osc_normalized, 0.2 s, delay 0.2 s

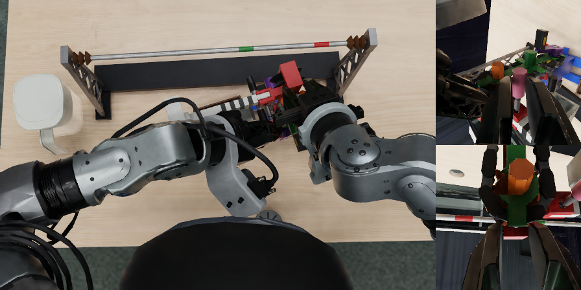R 295 -76 227, 68 25 -69, -34 94 0, 20. L 239 -46 210, 25 -71 -66, -20 63 -75, 11. Camera 109 20 821, 18 0 -98, 2 -100 0

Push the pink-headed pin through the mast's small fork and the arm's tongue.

[0.000, 0.000, 0.000, 0.000, 0.000, 0.000, 1.00, 0.025, 0.008, -0.006, 0.006, 0.001, 0.002, 1.00]
